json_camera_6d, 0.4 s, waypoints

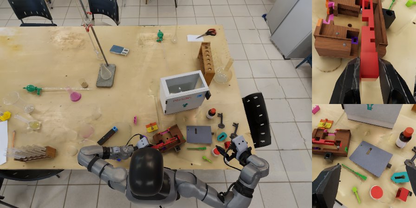R 325 182 770, -41 -33 85, 86 -45 24, 80. L -19 255 943, 82 1 57, 41 69 -60, 20. Camera 1024, -1 -44 -90
{"right": {"position": [0.325, 0.182, 0.770], "rotation": [-0.303, -0.829, -0.470, 0.862, -0.449, 0.236], "gripper": 0.080}, "left": {"position": [-0.019, 0.255, 0.943], "rotation": [0.397, -0.726, -0.561, 0.405, 0.688, -0.602], "gripper": 0.020}}

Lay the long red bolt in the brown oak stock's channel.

{"right": {"position": [0.325, 0.182, 0.770], "rotation": [-0.304, -0.829, -0.470, 0.862, -0.449, 0.236], "gripper": 0.080}, "left": {"position": [-0.018, 0.259, 0.943], "rotation": [0.394, -0.733, -0.555, 0.401, 0.681, -0.613], "gripper": 0.007}}
